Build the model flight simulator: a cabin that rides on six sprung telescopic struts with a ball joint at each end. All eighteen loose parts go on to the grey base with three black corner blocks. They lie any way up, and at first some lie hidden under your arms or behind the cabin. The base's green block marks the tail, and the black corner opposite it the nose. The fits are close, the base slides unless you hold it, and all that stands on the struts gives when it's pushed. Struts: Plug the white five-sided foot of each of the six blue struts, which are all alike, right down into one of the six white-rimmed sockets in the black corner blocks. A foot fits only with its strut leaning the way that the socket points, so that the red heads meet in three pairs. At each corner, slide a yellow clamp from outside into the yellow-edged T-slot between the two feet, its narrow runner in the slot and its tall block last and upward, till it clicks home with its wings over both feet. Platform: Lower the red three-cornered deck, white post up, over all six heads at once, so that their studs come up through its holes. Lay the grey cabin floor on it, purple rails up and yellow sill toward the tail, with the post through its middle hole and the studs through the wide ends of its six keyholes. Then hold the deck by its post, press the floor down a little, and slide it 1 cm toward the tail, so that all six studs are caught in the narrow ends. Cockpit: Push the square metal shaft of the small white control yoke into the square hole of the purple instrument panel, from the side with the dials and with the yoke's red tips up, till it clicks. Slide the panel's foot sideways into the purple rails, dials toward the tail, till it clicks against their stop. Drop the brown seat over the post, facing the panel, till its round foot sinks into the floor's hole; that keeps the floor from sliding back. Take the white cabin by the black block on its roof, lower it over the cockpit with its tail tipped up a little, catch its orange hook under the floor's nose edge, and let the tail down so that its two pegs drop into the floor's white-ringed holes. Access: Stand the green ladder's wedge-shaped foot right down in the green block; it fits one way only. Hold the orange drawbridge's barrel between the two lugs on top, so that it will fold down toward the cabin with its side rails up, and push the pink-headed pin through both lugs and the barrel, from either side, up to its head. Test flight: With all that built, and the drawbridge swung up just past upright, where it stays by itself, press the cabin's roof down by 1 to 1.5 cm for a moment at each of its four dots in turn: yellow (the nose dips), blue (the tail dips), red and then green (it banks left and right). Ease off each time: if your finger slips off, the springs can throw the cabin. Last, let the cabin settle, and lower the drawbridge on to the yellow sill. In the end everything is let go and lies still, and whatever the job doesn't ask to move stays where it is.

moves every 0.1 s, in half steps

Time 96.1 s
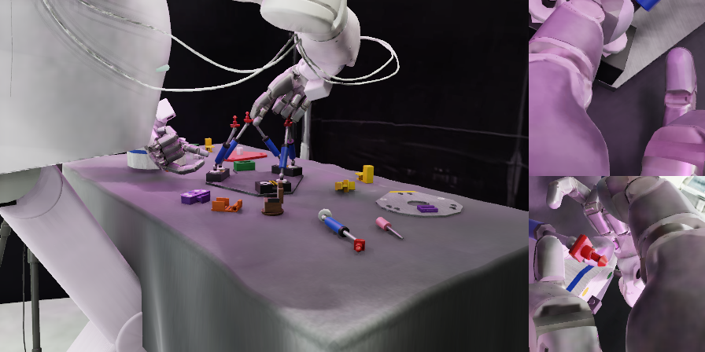C512 R499520504433570474488456411034e516465416 L467544526599506485484532407029e363475568

R483526474500496493500e491530472
R480538458498496487500e485542459
R486544450500498481500e477548445
R494546443500498477500e470548436
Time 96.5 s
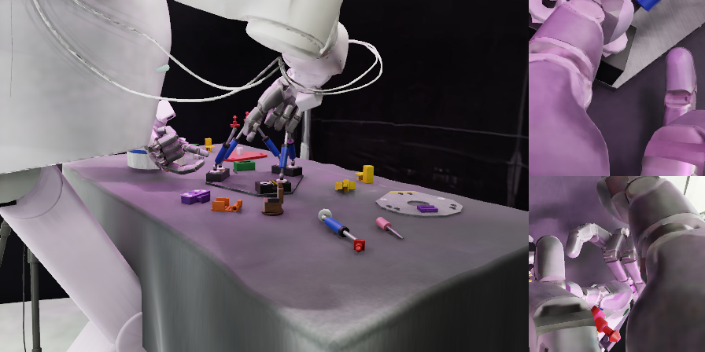C512 R496528495444578472485457411034e512473406 L467544526599506485484532407029e363475568

R504544435499502469500e466544429
R518538430499506462500e459534420
R533528424496506456500e456524421
R544516421494508450500e457512423
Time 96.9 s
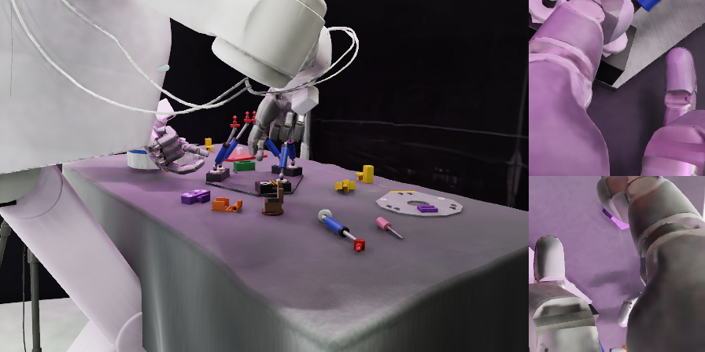C512 R502535479471592473468464412034e503480390 L467544526599506485484532407029e363475568

R552504424496508449500e458500426
R552492428494508450500e463492436
R547482437492506454500e469486447
R541476450493504461500e477484461
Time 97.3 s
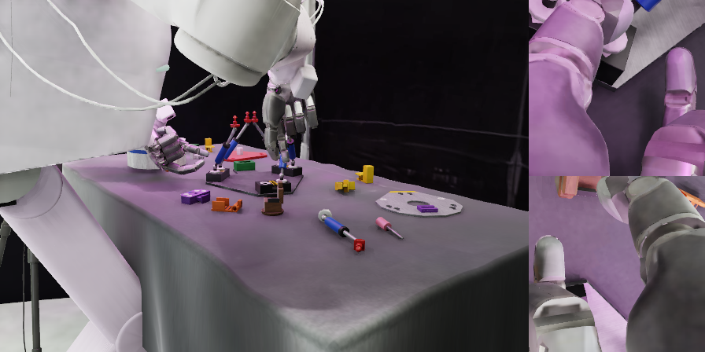C512 R512533466502595470454474415034e496479377 L467544526599506485484532407029e363475568

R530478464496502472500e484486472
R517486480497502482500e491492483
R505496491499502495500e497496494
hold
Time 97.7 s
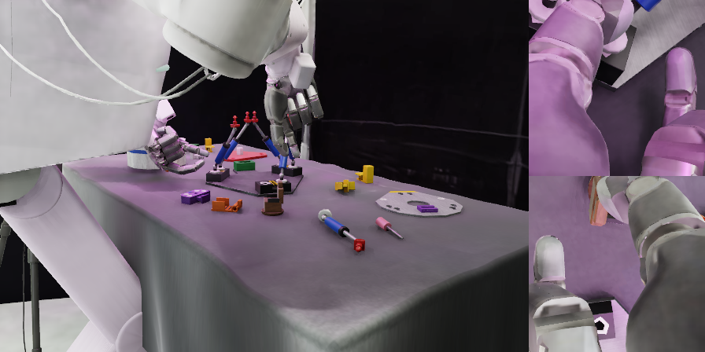C512 R516530461515594468449479416034e494477373 L467544526599506485484532407029e363475568

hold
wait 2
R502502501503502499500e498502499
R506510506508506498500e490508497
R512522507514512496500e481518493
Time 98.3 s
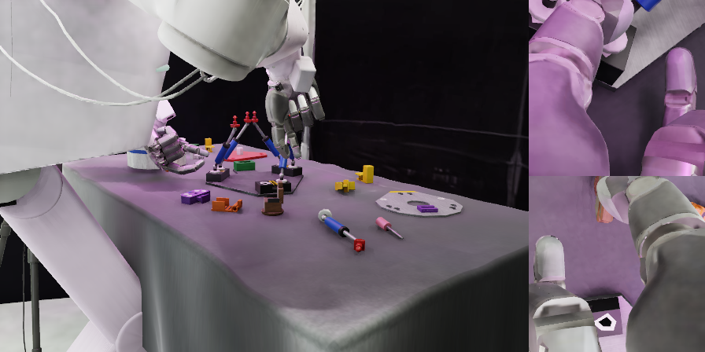C512 R517532462515595471446484417034e492478372 L467544526599506485484532407029e363475568

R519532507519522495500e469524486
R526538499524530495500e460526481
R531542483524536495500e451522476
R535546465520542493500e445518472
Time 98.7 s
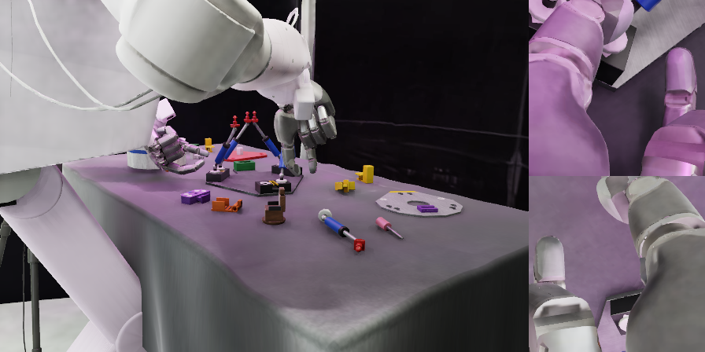C512 R524540460514598485427500432034e483483368 L467544526599506485484532407029e363475568

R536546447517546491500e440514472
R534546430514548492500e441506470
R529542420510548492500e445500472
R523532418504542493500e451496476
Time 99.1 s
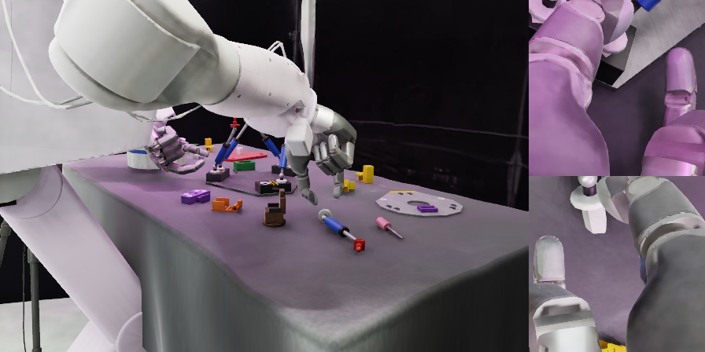C512 R532549445516598488408511462034e472484362 L467544526599506485484532407029e363475568

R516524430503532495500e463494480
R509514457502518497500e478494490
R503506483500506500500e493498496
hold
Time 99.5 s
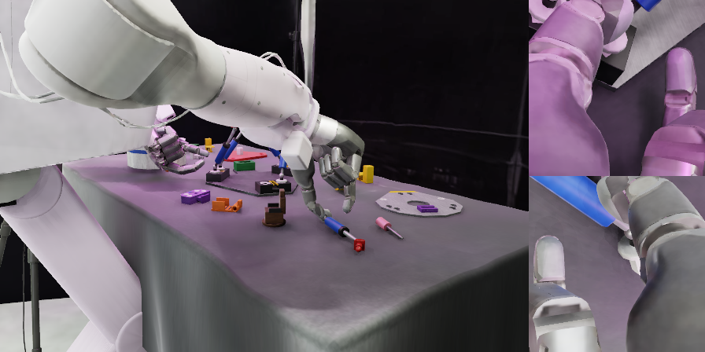C512 R533551438516598488405512472034e467483360 L467544526599506485484532407029e363475568

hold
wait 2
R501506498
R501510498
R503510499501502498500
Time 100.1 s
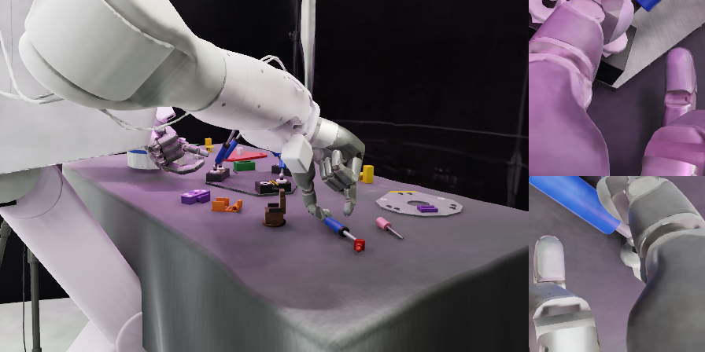C512 R534553438516598487405513473034e467484360 L467544526599506485484532407029e363475568

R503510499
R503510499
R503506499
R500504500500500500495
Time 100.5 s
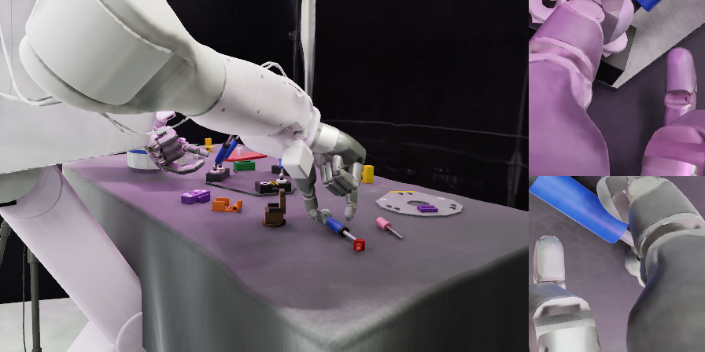C512 R534554437517598488404513473034e467484361 L467544526599506485484532407029e363475568

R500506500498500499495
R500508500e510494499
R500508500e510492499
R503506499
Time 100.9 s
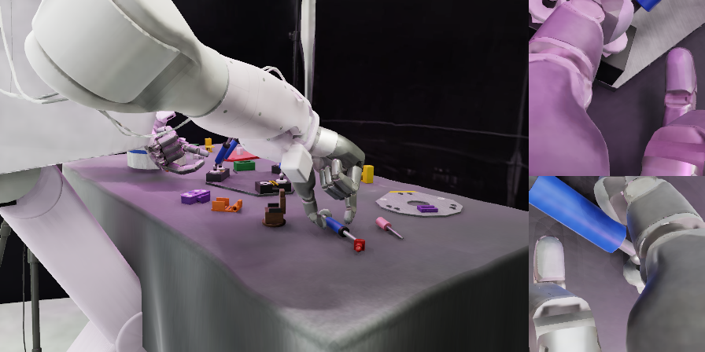C512 R534556437517598487405513473032e468484361 L467544526599506485484532407029e363475568

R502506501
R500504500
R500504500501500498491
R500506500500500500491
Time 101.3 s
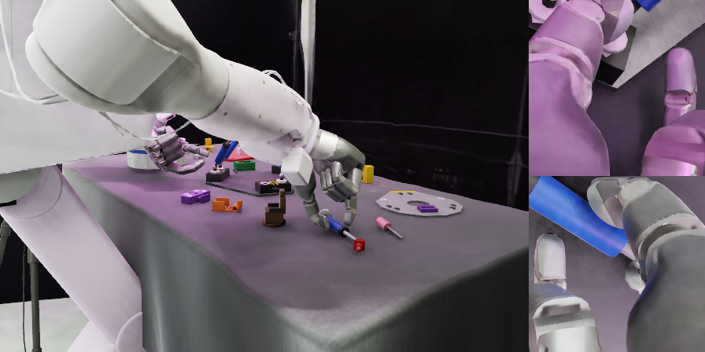C512 R534557438518598487405514473025e468484361 L467544526599506485484532407029e363475568

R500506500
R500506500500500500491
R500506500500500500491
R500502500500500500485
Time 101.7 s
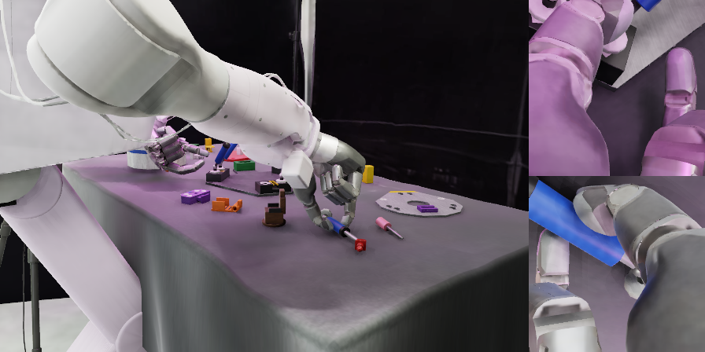C512 R534558437517598487404513474014e469485362 L467544526599506485484532407029e363475568

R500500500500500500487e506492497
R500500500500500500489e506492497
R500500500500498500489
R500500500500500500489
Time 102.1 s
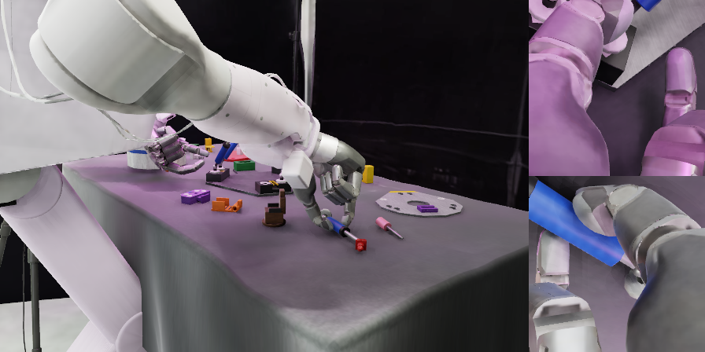C512 R534558438517598487405513473013e469484362 L467544526599506485484532407029e363475568

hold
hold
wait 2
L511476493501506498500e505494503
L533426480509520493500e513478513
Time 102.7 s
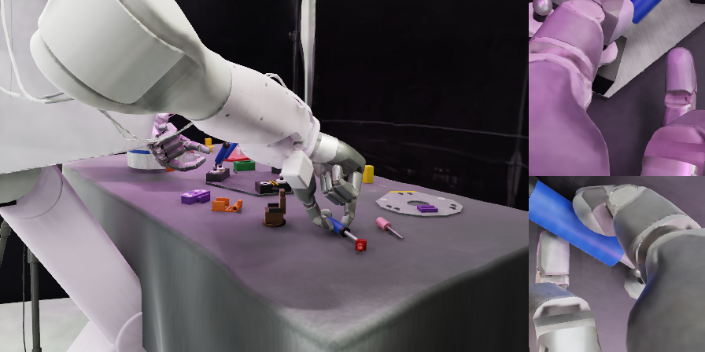C512 R534558437517598487404513474013e469484362 L470539524598505481481534408029e364474569

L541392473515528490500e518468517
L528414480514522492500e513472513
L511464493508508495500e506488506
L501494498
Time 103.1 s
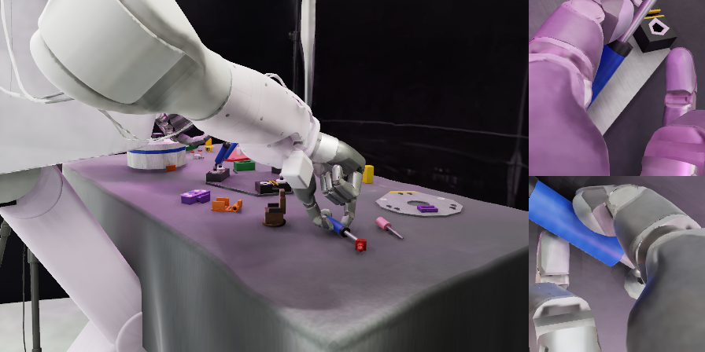C512 R534558437517598487404513474013e469484362 L474525521595502470472541413029e366469571

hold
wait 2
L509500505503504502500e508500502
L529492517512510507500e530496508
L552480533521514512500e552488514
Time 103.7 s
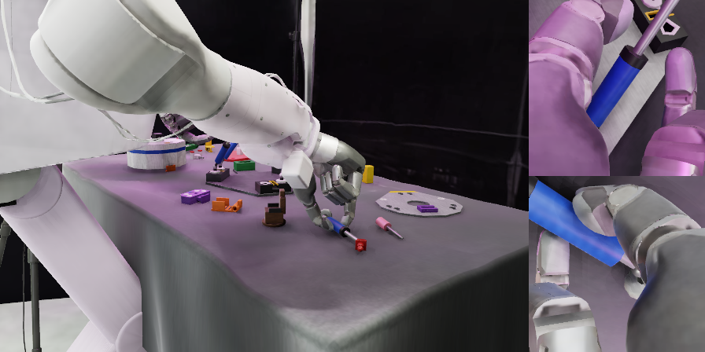C512 R534558437517598487404513474013e469484362 L479524524593509465466546418029e370468572

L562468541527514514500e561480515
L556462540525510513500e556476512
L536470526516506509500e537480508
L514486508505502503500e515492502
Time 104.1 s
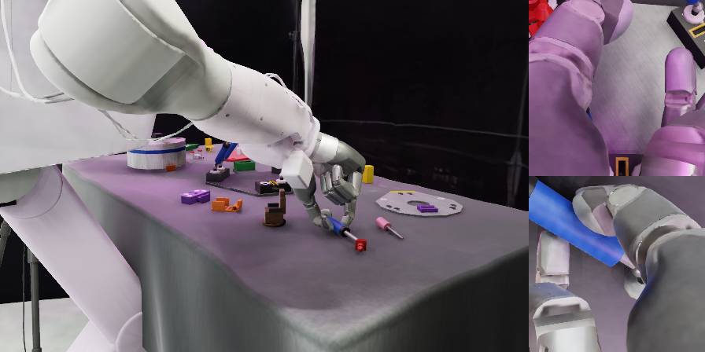C512 R534558437517598487404513474013e469484362 L488518531590521462457554428029e380464574

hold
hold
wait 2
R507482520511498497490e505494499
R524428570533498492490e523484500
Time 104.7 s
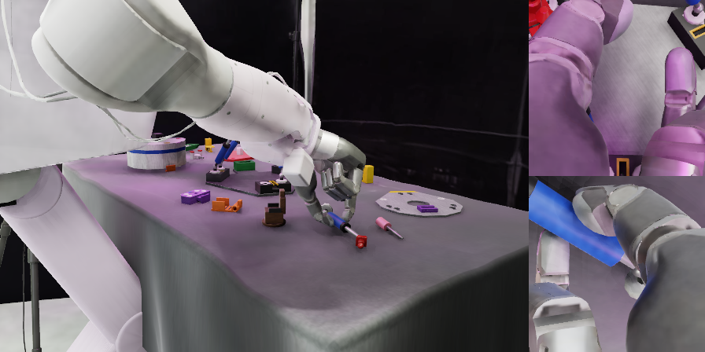C512 R536554442519598495405517474013e471483362 L488518531590521462457554428029e380464574

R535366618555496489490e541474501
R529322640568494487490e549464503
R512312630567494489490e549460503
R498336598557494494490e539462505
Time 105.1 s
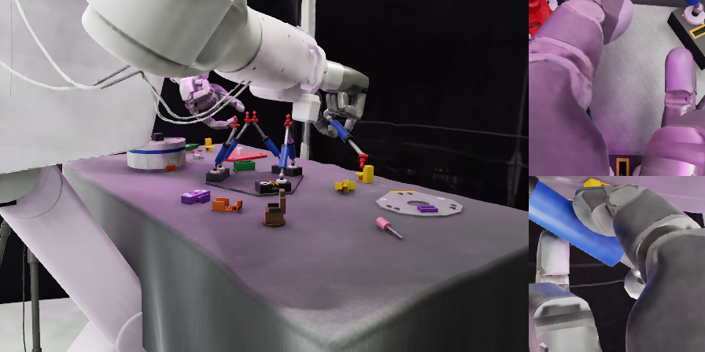C512 R539517470525587542407534484013e480476362 L488518531590521462457554428029e380464574

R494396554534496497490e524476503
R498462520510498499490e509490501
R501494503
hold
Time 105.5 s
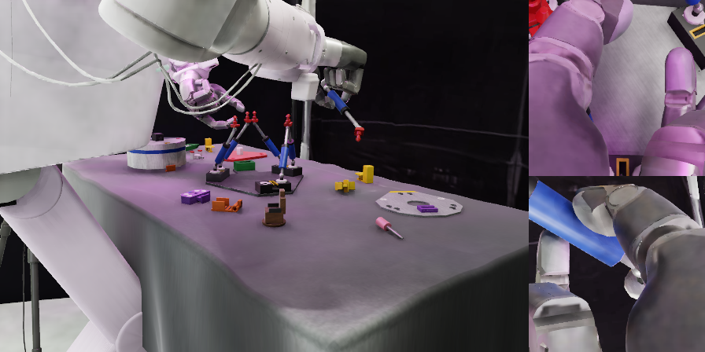C512 R539508475525583551408536486013e483473362 L488518531590521462457554428029e380464574

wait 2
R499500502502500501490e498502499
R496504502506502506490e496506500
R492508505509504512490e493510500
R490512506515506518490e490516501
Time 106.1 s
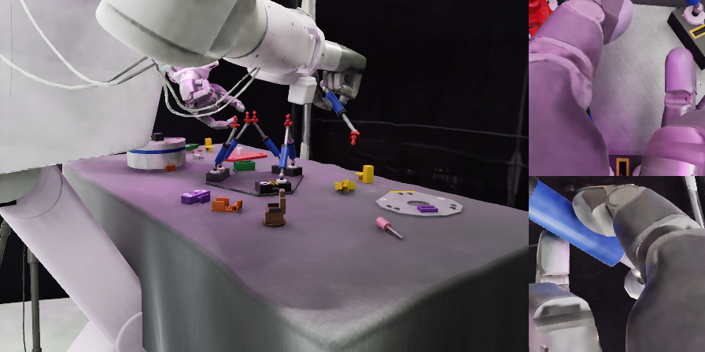C512 R538509476520581555405531490013e482475363 L488518531590521462457554428029e380464574

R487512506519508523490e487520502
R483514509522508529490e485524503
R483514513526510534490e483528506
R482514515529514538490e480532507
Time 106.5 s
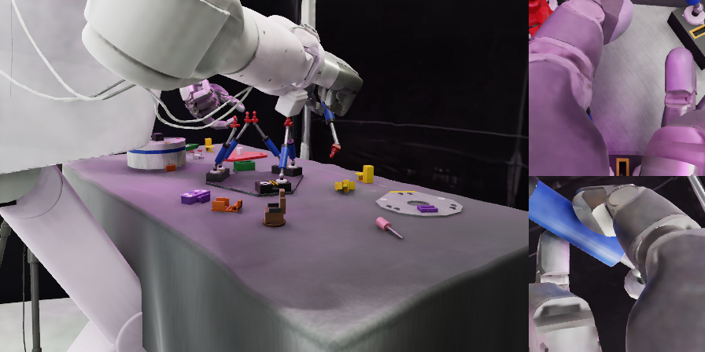C512 R534512478506573568400508501013e478480363 L488518531590521462457554428029e380464574

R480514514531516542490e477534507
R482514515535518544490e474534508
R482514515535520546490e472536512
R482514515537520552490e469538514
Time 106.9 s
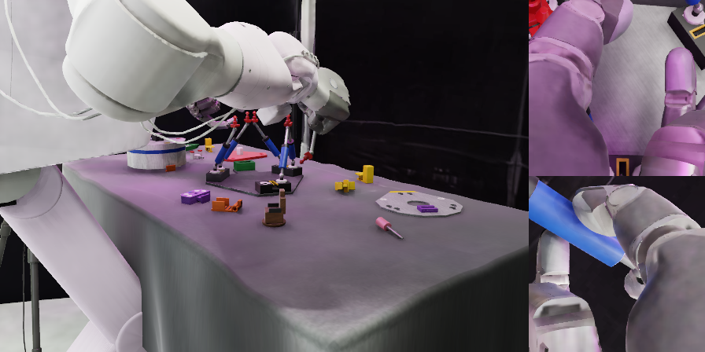C512 R530515481494552585405471512013e472488366 L488518531590521462457554428029e380464574

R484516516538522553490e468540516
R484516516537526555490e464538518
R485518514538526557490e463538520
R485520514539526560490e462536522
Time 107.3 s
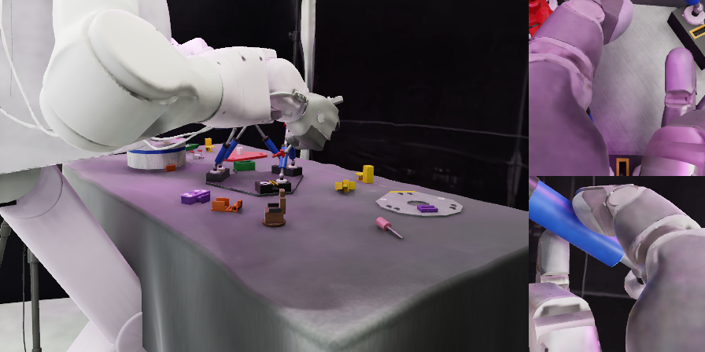C512 R527519485496522598430429513013e465496370 L488518531590521462457554428029e380464574

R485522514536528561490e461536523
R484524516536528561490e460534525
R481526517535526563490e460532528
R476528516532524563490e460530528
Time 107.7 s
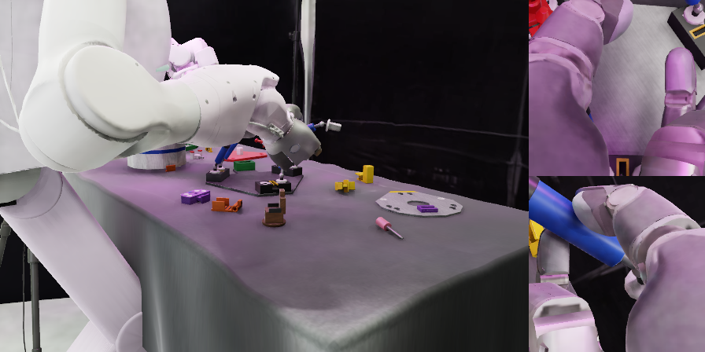C512 R523524488513496599474404500013e456503375 L488518531590521462457554428029e380464574

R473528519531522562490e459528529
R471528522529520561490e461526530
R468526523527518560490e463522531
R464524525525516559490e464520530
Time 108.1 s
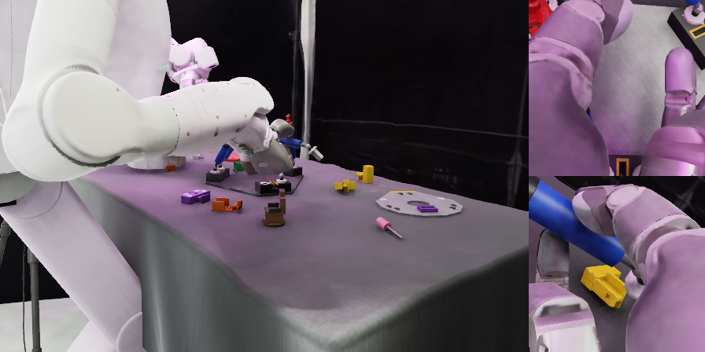C512 R517529492530486594514403481013e449508381 L488518531590521462457554428029e380464574

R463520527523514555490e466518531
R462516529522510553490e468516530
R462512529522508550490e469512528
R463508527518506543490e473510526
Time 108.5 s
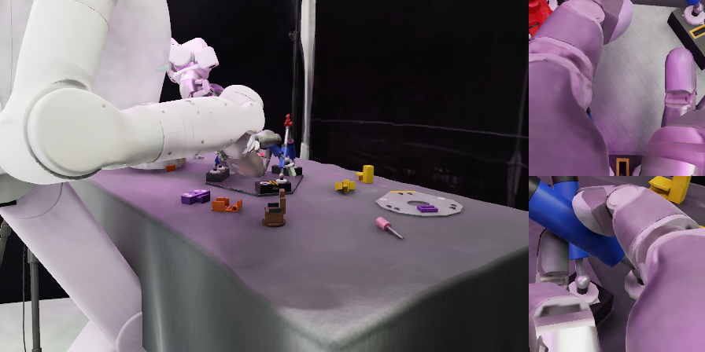C512 R508533499545486588552424461013e441512388 L488518531590521462457554428029e380464574

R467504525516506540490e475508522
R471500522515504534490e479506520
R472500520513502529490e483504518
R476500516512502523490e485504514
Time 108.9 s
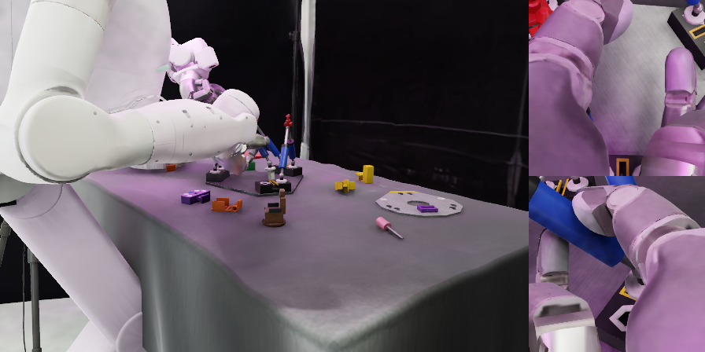C512 R502533503550488586567444452013e437513392 L488518531590521462457554428029e380464574

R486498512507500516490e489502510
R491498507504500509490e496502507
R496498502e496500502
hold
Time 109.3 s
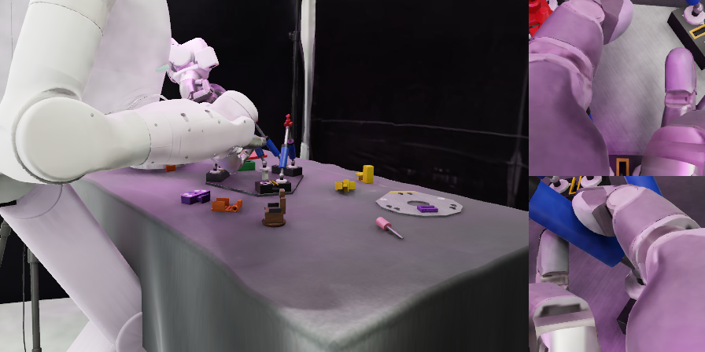C512 R500533504551489585570449451013e436513393 L488518531590521462457554428029e380464574

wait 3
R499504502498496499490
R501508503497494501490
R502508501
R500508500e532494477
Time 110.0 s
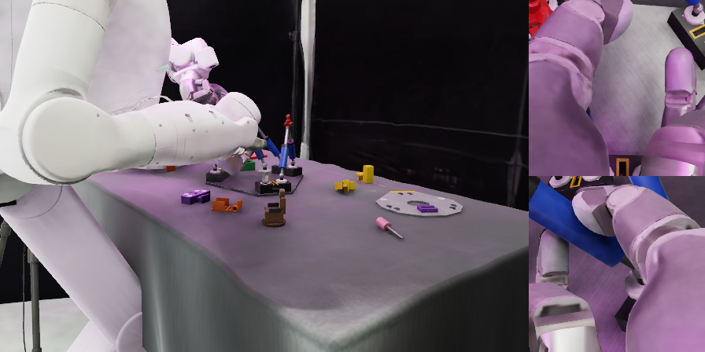C512 R500535505549490586572449453013e438513392 L488518531590521462457554428029e380464574

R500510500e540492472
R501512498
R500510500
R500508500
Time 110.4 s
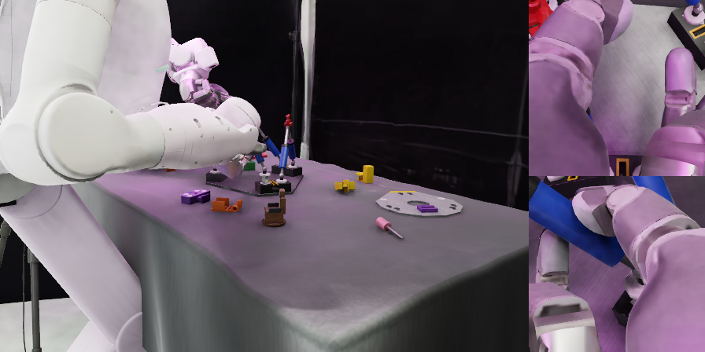C512 R500537505549490586572449453013e443512389 L488518531590521462457554428029e380464574

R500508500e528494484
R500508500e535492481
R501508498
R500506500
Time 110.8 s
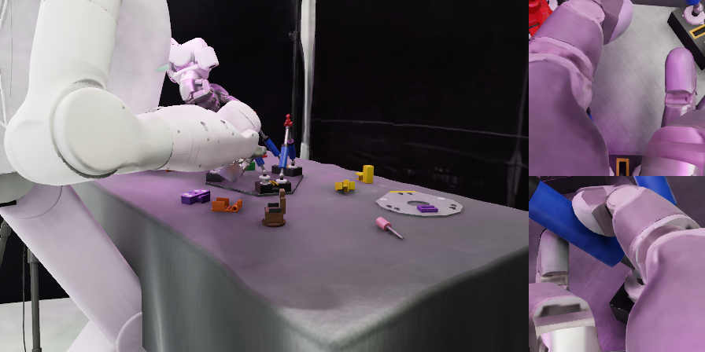C512 R500538505549490587572449453013e447511387 L488518531590521462457554428029e380464574

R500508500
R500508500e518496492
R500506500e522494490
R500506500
